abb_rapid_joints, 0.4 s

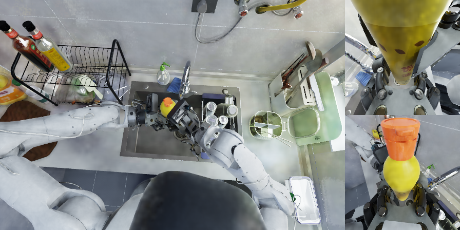R joints -35 -66 42 -119 -31 2 48, 387 126 345, 35 91 -21, 93 -36 0, 55. L joints 140 23 -123 -119 16 -21 25, 387 91 276, 32 -93 -16, -94 -33 0, 60. Camera 185 38 931, 31 9 -95, 28 -96 0
T_ROB_R: MoveAbsJ [-34.7,-66.1,41.8,-119.5,-31.3,2.0,47.5], vmax, fine, tool0;
T_ROB_R: g_MoveTo 55.1;
T_ROB_L: MoveAbsJ [139.7,23.1,-122.6,-118.7,16.2,-20.9,25.3], vmax, fine, tool0;
T_ROB_L: g_MoveTo 59.9;

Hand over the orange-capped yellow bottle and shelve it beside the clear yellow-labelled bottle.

T_ROB_R: MoveAbsJ [-34.7,-66.1,41.8,-119.5,-31.3,2.1,47.5], vmax, fine, tool0;
T_ROB_R: g_MoveTo 20.5;
T_ROB_L: MoveAbsJ [139.8,22.9,-122.6,-118.7,16.3,-20.9,25.3], vmax, fine, tool0;
T_ROB_L: g_MoveTo 18.7;
